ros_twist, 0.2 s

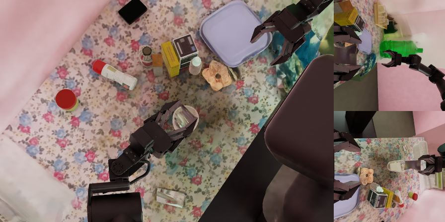R 215 -246 185, 19 67 -72, 96 -26 0, 69. L 282 10 212, -19 -97 -16, -98 18 3, 50. Camera 205 189 1199, 12 -16 -98, -81 -59 0

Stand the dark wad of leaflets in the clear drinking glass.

right_twist: {linear: {x: 0.000, y: 0.000, z: 0.000}, angular: {x: 0.00, y: 0.00, z: 0.00}}
right_gripper: {position: 0.070}
left_twist: {linear: {x: -0.017, y: -0.020, z: -0.005}, angular: {x: -0.27, y: -0.09, z: -0.35}}
left_gripper: {position: 0.040}
